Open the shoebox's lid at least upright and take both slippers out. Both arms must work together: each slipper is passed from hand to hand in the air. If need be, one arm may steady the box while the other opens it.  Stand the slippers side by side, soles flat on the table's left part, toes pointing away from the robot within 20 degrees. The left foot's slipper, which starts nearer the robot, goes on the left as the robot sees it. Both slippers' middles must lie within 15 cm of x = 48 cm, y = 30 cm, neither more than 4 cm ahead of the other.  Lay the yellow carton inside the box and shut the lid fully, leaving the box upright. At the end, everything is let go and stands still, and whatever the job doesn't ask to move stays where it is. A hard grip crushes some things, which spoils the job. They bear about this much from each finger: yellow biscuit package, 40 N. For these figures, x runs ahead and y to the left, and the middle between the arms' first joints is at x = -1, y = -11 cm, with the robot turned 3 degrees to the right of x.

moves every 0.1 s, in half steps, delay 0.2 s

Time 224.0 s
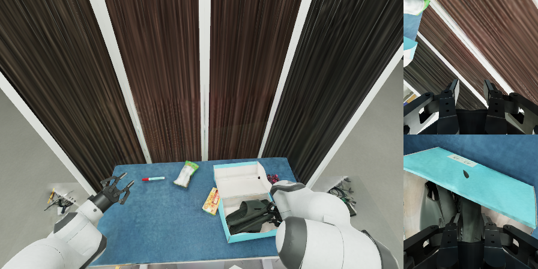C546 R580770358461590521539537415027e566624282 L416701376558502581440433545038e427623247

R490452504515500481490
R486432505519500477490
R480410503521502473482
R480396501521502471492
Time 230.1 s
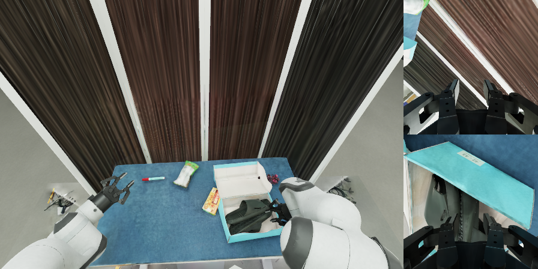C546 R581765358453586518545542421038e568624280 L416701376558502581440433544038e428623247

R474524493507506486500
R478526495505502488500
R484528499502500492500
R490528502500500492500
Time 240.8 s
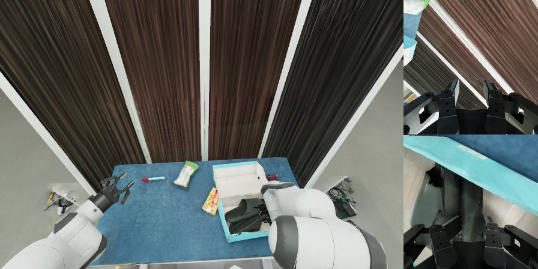C546 R574773360467591525549538422030e563625285 L416701376558502581440433544038e428623247

R500472498508500498490
R502474498508502500490
R502474498506502502490
R502476500506502502490
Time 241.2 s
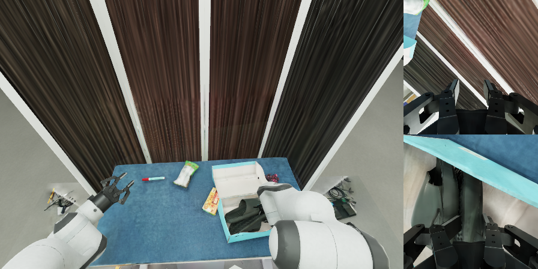C546 R573772360471592526551537422030e562624283 L416701376558502581440433544038e428623247

R500476500506500502490
R502480502
R502486500
R504492500
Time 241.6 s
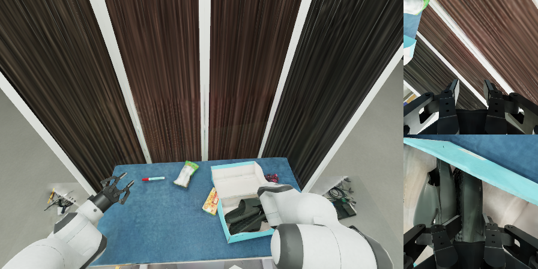C546 R573770360471592527550539423030e563624280 L416701376558502581440433544038e428623247

hold
hold
R500504502
R500506502
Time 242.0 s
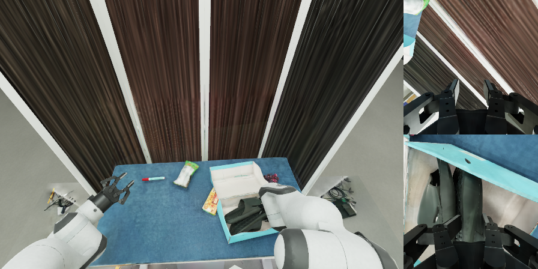C546 R574768359471591529550540423030e564623277 L416701376558502581440433544038e428623247

R500506502
R500506502
R500506502
R500506502
R500506502
R500504502
R500494500500502494490
R500484498501504488490
R500472496503504482490
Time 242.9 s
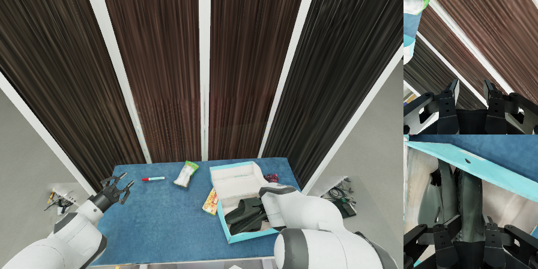C546 R574768359470591529550540423030e564623277 L416701376558502581440433544038e428623247

R498462492505506478490
R498454490507506478490
R498448490509506478490
R498444490511506478490
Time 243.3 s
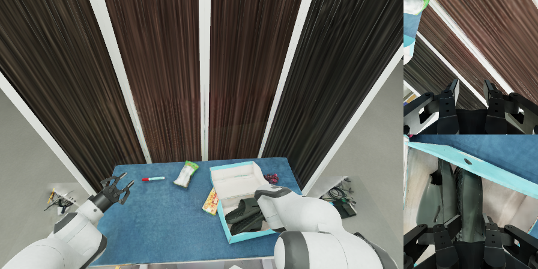C546 R574767359477594526552535422029e563623276 L416701376558502581440433544038e428623247

R501442488511506478490
R503442488513506479490
R503442488513506477490
R504452490513504483490
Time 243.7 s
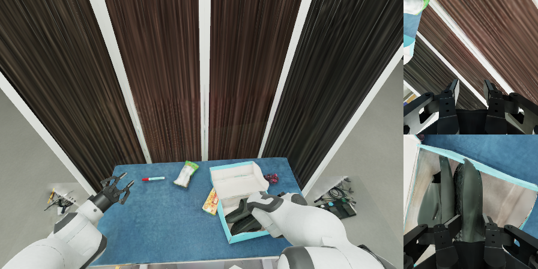C546 R573762359486595527554530422029e563622268 L416701376558502581440433544038e428623247

R506464492511504488490
R508474492510504492490
R508480494508502494490
R508484496508502494490
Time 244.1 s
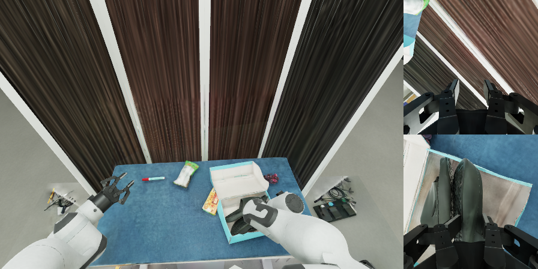C546 R573758358493595529555528422029e560621262 L416701376558502581440433544038e428623247

R506484496508502494490
R506486496506502494490
R504490498504500496490
R502494498
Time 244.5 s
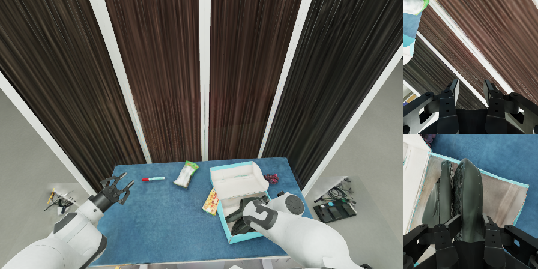C546 R573757358494595530555529422029e560621260 L416701376558502581440433544038e428623247

hold
hold
hold
hold
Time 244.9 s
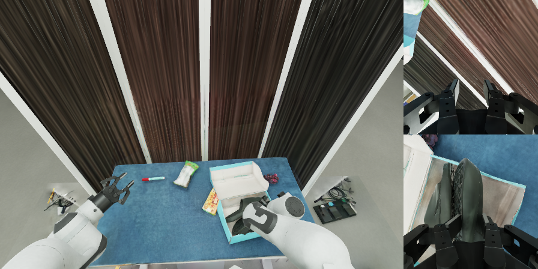C546 R574756357496594532555529422029e559621257 L416701376558502581440433544038e428623247

hold
hold
hold
hold
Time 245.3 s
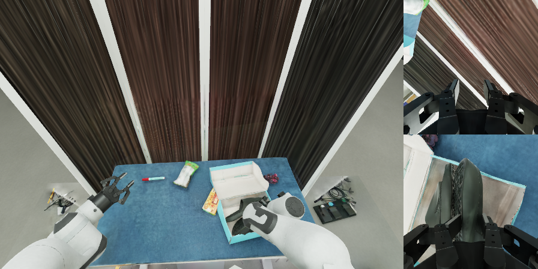C546 R574756357496594532555529422029e559621257 L416701376558502581440433544038e428623247

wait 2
R502482504500500498490 L500500502
R502460506502500494490 L500500504
R504440508502502492490
R502424508504502492490
R504404508500506496490
R504392506498508500490
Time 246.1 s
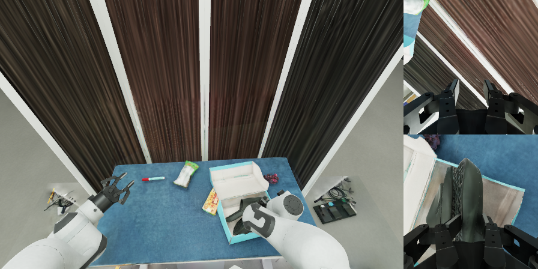C546 R574753358499595533557527423029e556622254 L416701376558502581440433544038e428623247

R506400504496510502490
R502396504492514504490
R498396502486518507490
R494408502486516507490
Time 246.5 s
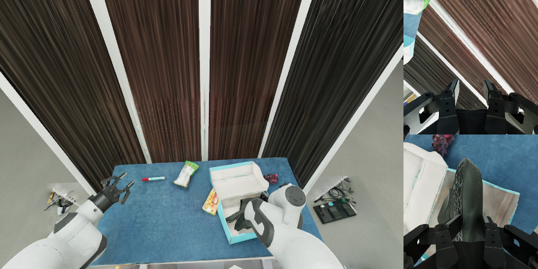C546 R575740360501595531556526421029e551624243 L416701376558502581440433544038e428623247

R476416507481524513490
R458428508477530517490
R439444511473536523490
R429454515473540525490
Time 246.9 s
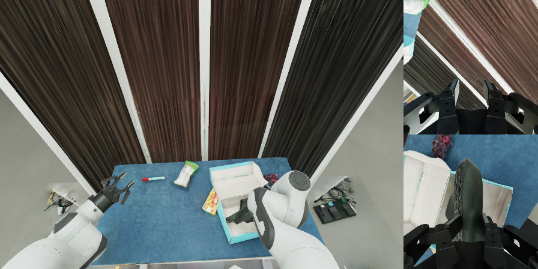C546 R575729360499597526549522416029e547626238 L416701376558502581440433544038e428623247

R423464521473542527490
R417470524473542531490
R413472526473542533490
R411472526472542535490
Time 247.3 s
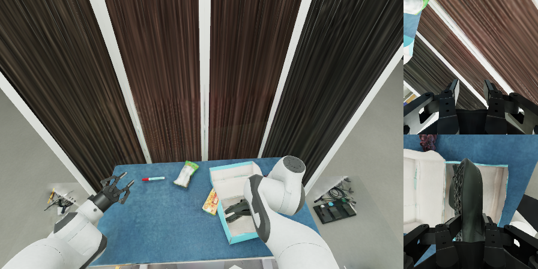C546 R565722360494599513529514405029e546625240 L416701377558501581440433544038e428623247

R407470528472542535490
R405468528472542535490
R403468526472542535490
R401468526472540535490
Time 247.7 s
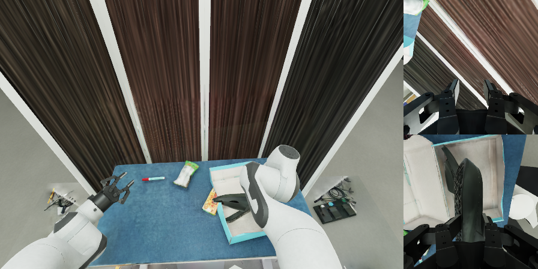C546 R556719362485599504510505401029e547624245 L415701377558502581440433544038e428623248

R399468526472540535490
R395466525472540535490
R393466525470540535490
R391466525470540535490
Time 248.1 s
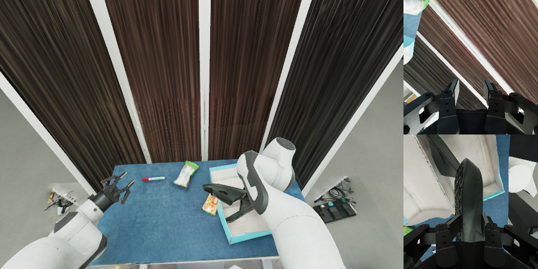C546 R543716364470595496486491401029e549622252 L416701377558502581440433544038e427623248

R389466525470540535490
R389464525472540535490
R389464525472540535490
R389462523472540535490
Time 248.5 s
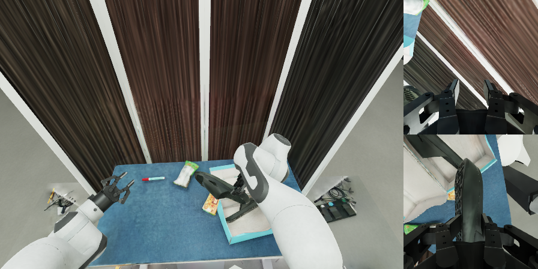C546 R531713366457590492468476408029e550622257 L416701377558502581440433544038e427623248

R389462523472538535490
R389462523472538535490
R387462525472538535490
R389462527472540535490
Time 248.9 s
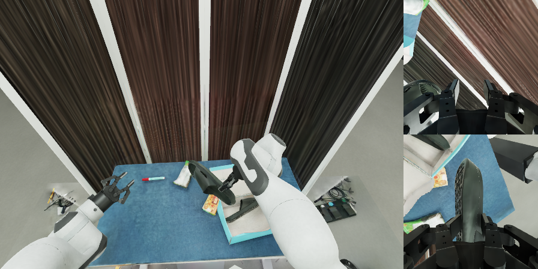C546 R520711369445583492456463419029e551622259 L416701377558502581440433544038e427623248

R389464531472540535490
R390466535475542533490
R390468537475542533490
R392468537475542533490
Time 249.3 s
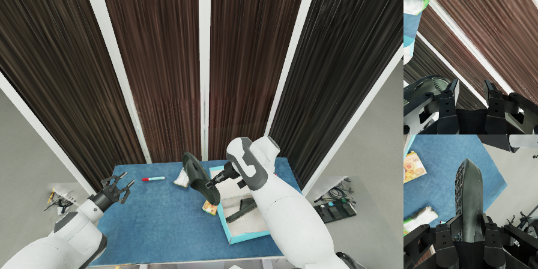C546 R504707371431572493447444437029e551622262 L416701377558502581440433544038e427623248

R392470535475542533490
R394470535475542533490
R398472533475540531490 L525494513
R402474532475540529490 L551490528
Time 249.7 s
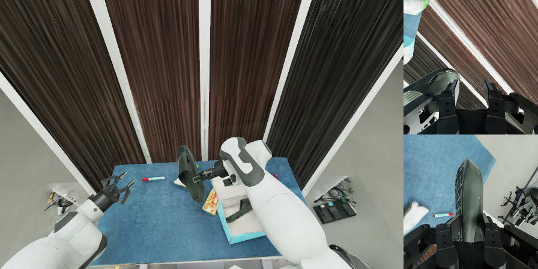C546 R492704375422563499444431454029e551622264 L416701377558502581440433544038e427623248

R425480525481530523490 L555492528
R425480525481530523490 L569490533
R423478529481534525490 L573486533
R433480527483528523490 L559486527
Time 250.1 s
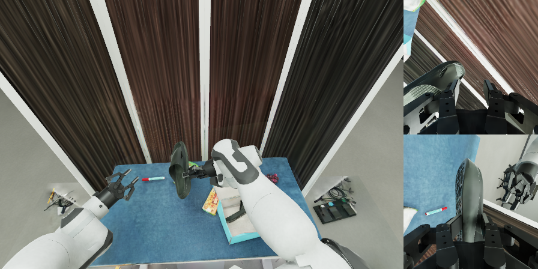C546 R479702379416554508446420474029e550622266 L421700381558501581440434544038e427623248

R431480525483528523490 L561486527
R433478527483528523490 L555486526
R433476529483528521490 L553486526
R445478524489520518490 L539488518
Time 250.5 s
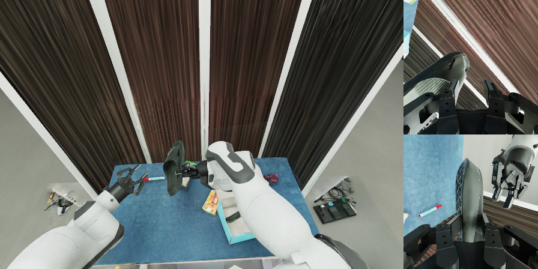C546 R471701381413547515451414488029e550622267 L431699386559501581440434545038e428623249

R459478518493512514490 L533490516
R473480517495508512490 L527492513
R481482517498506510490 L525492513
R483482515500506508490 L525494513
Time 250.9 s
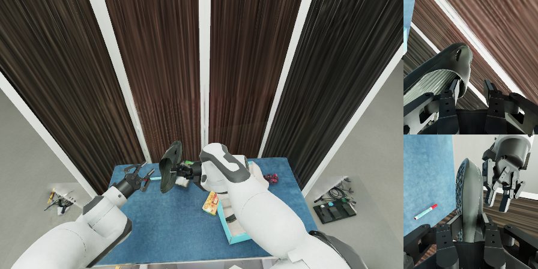C546 R466701383412544520455411497029e549622268 L437698389559501581440434545038e428623250

R481482515500506508490 L521494513
R483484511500504506490 L520496511
R488490505 L518496511
R494496504 L517498513
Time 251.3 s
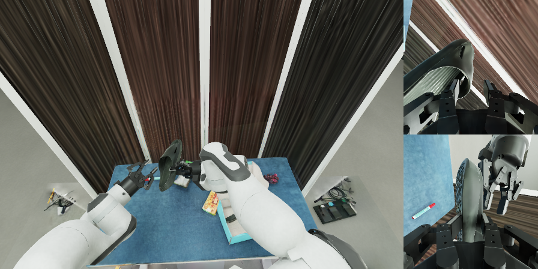C546 R464699384412542522457410498029e549622269 L441697391559501581440434544038e428623250

L514498511
L510500508
L506502506
L502504506
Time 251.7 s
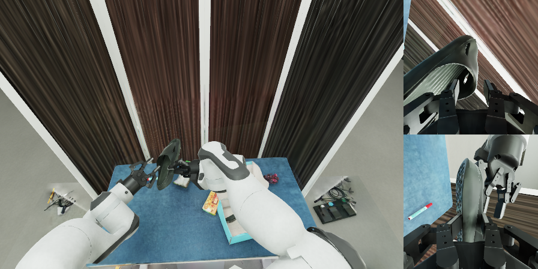C546 R463699385411541522458409499029e549622270 L443696392559501581440434544038e428623250

L502504504
L500504504
L502502504
hold
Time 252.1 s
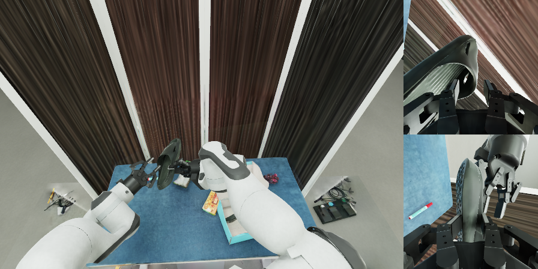C546 R463699385412541522458409499029e549622270 L444696392559501581440434544038e429623251

hold
hold
hold
hold
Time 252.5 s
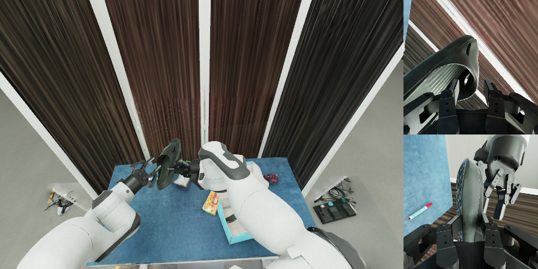C546 R463699385411541522458409499029e549622270 L444696393558502581440433544038e429623251

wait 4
L513496525502500506500
L526494545504500510500
L530494549501500512500
L534498554501500512500
L534500552500502510500
L530502545500502508500
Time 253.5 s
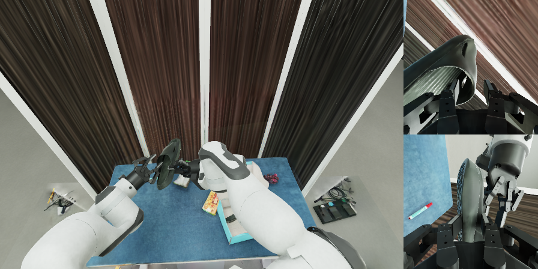C546 R463699385411541522458409499028e549622270 L446695397558503582443430543038e430622254

L526502541500502508500
R500498498500498500475 L519502531
R500498498500498500475 L517502525
R500498498500498500475 L515504521
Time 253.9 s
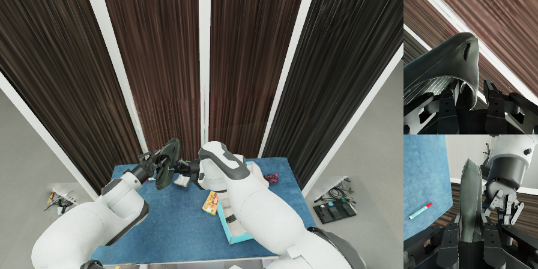C546 R463699385411541522458409499025e549622270 L450694403558505581446428543038e430621259

L515504521
L517504521
L517502521
L515502519
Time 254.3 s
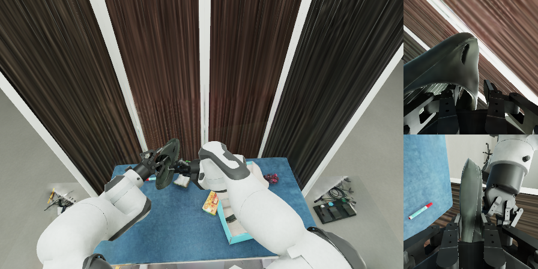C546 R463699385411541522458409499025e549622270 L452694406558505581447427543038e431621262

L511502515500500500463
L510502510500500500463
L508502506500500500466
L508502502500500500475
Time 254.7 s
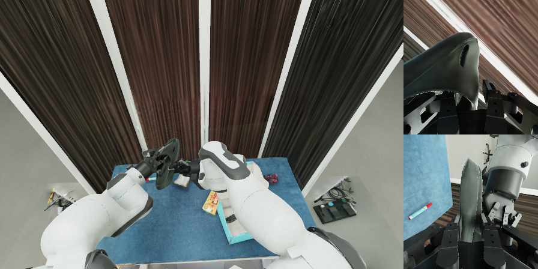C546 R463698385411541522458409499025e549622270 L453695408558505581446427543030e431621264

L510506500498502502483
L510508498498502502489
L508508498498502502490
L508508498498502502490
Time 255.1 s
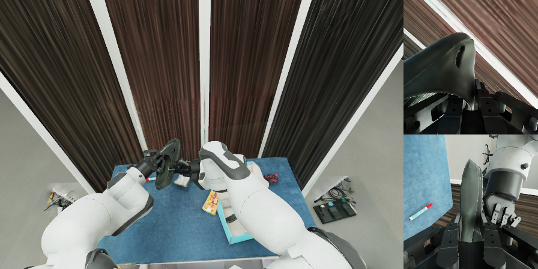C546 R463698385411541521458409500025e549622270 L453694409557504582446427542010e431621264

L508508498
L506508496
L506508496
L504506496
L504506496
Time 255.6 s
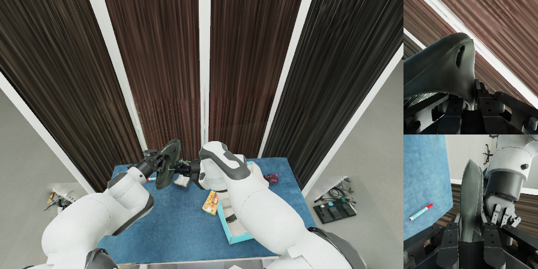C546 R464699385411541521458409500025e549622270 L453694409557505582446427542009e431621265

R498498500 L504506496
R498498500 L504504496
R496496500 L504504496
R496496500 L504504496
R496496500 L504504496
R496496500 L504504496
R496496500 L504504496
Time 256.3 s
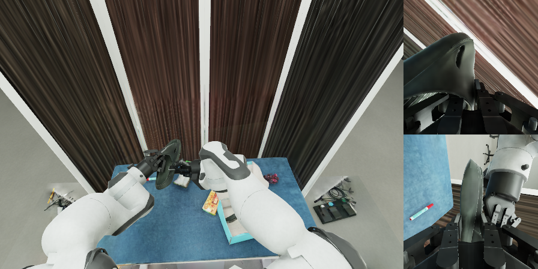C546 R464699385411541521458409499025e549622270 L453694409557505582446427542009e431621265

R496496500 L502504496
R496496500 L502504496
R496496500 L502504496
R496496500 L502504496
R498496500 L502504496
R498496500500502502526 L502504496
R498498500500502502526 L502504496
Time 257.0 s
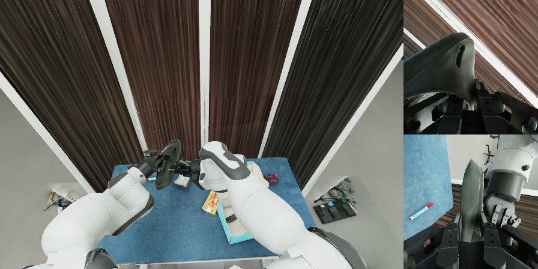C546 R464699385411541521457409499025e549622270 L453694409557505582446427542009e431621265

R524486493502500500526 L502504496
R557480489498502502518 L500496498
R589476484496502502509 L496488500
R589484486494504500500 L488488499
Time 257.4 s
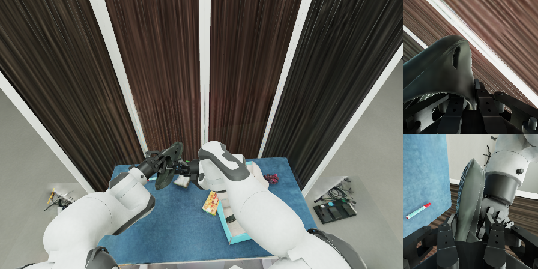C546 R463697384411541521457410495046e549622268 L455696409558507581448427544009e431621265

R595500482498494492500 L458498502
R593524474505482484500 L428506505504498500492
R581546472501482484500 L426502509
R575562473501480484500 L416508500506496504492
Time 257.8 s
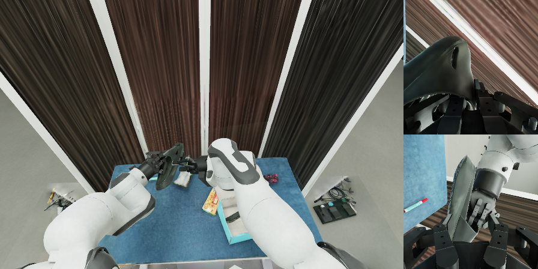C546 R471690383410539521458410489051e550622263 L454698408559508581449427545009e431621266

R567568477501480484500 L418514490508496510492
R565570477501478482500 L415516482509496516492
R555564482499484486500 L433508485509498512492
R555564484499482486500 L431508481511498513492
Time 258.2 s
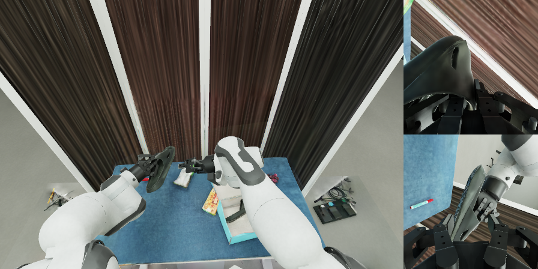C546 R477691381411544514454414477051e550622262 L443703407557512581452424545009e430621267

R557566485499480484500 L427510479511498517492
R561570485501478482500 L417516474513496519492
R554562492497484486500 L431508481511496515492
R554560494497482488500 L429510481511496515492
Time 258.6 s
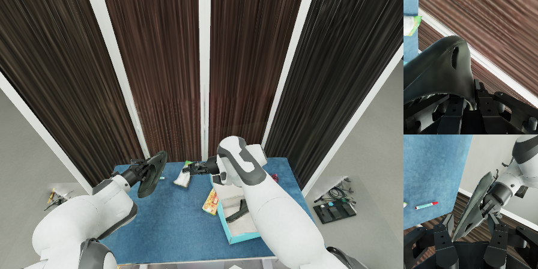C546 R481695378413549508451419466051e551622262 L433708403555517582459420544009e429621267

R554560492499480486500 L427512479511498519492
R558564493501478484500 L417518476513498521492
R552558494497484488500 L431510481513498515492
R554558494499482488500 L427512481513498517492
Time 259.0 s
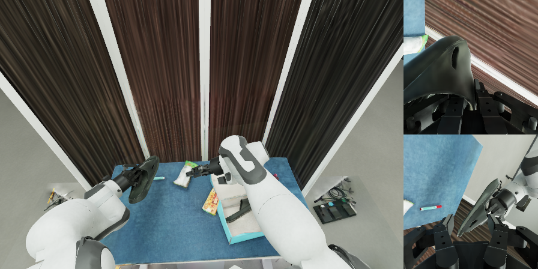C546 R485698376416554502451425456051e551622264 L423713399552521583467415542008e428622267

R556560491499480486500 L425514479511498519492
R561562489501476484500 L415518476511498521492
R552556492497482486500 L429510483511496515492
R554556492497482486500 L427512483511496517492
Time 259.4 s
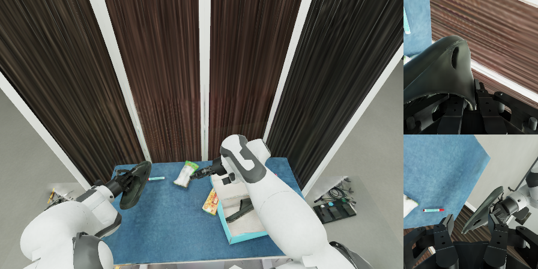C546 R489701375419559497452431446051e552622265 L414718395549524584476412540008e426622268

R556558491499482486500 L425516481513498519492
R561562489501478484500 L417520478513498523492
R554558490497484488500 L429512485511498517492
R556558491499482486500 L427518487511498517492
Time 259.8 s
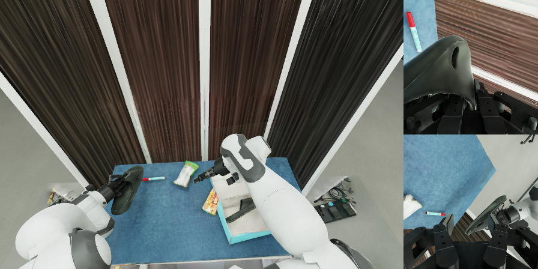C546 R493704374424564493454438437051e552622267 L404723391546528585484409538008e425622270

R559558489499480484500 L426526489511498517492
R563560487501478482500 L416536488511498519492
R555554488497484486500 L428526495509498514492
R557556489499482486500 L432536499509498512492
